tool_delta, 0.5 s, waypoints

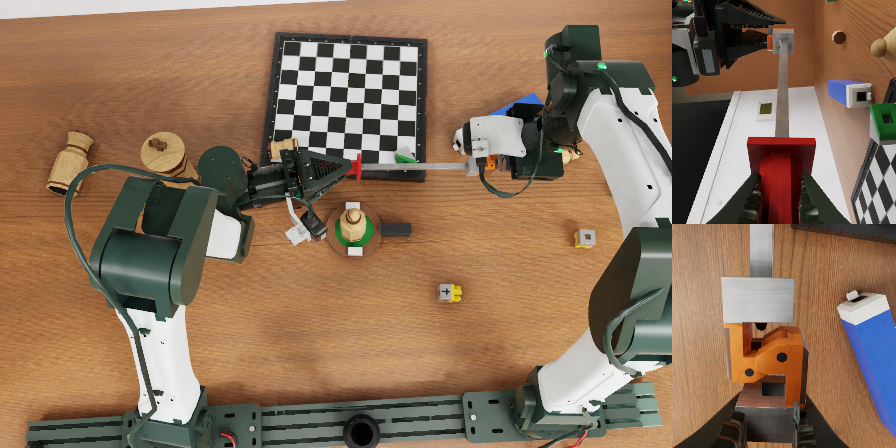R 244 762 363, -20 97 12, -2 -13 99, 24. L 1 767 355, 97 0 24, -2 100 9, 20. Camera 895, -1 94 33, 100 1 0

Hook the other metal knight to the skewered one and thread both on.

R501492508503499498476 L501500500500500500480
